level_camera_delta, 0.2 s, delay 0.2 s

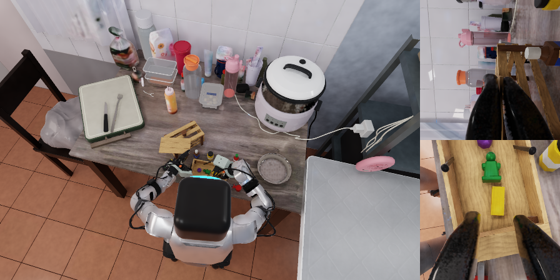R 69 1132 483, -49 84 22, 43 1 90, 32. L -87 1095 569, 56 0 83, -1 100 0, 5. Camera 1191, 2 86 51, 100 -2 0

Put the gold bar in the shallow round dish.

R498500503501500498499 L497501494500500500512
